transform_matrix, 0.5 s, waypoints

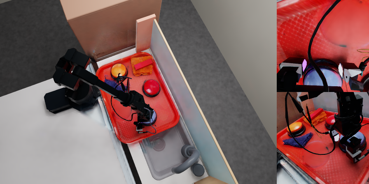R 207 -195 38, -4 0 -100, 27 96 -1, 59. Camera 161 -304 831, 10 26 -96, 94 -35 0
matrix: -0.961 0.274 -0.041 0.207 0.274 0.962 0.003 -0.195 0.040 -0.008 -0.999 0.038; gripper: 0.059

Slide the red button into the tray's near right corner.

matrix: -0.957 0.288 -0.028 0.220 0.288 0.958 0.008 -0.200 0.029 0.000 -1.000 0.074; gripper: 0.060
